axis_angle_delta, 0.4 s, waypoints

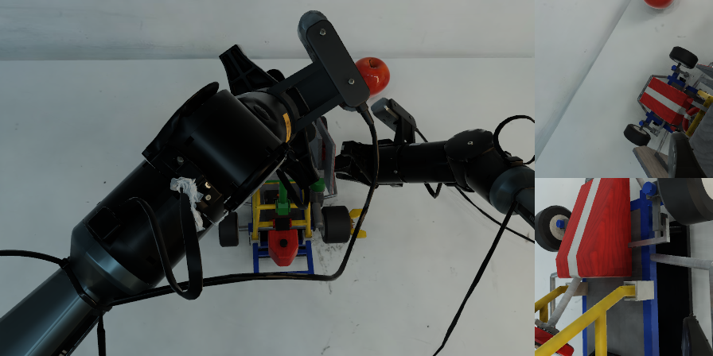R 497 -98 78, 37 67 -65, 3 -70 -71, 22. L 413 1 320, 71 -21 -67, -66 -52 -54, 26. Camera 97 23 684, 53 0 -85, -1 -100 0

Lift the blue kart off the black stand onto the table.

right position: -1.3 -1.2 1.0; rotation: -0.99 0.13 0.00 4.6; gripper: 2.2
left position: 4.6 2.6 -0.2; rotation: -0.83 0.44 0.36 29.3; gripper: 2.7
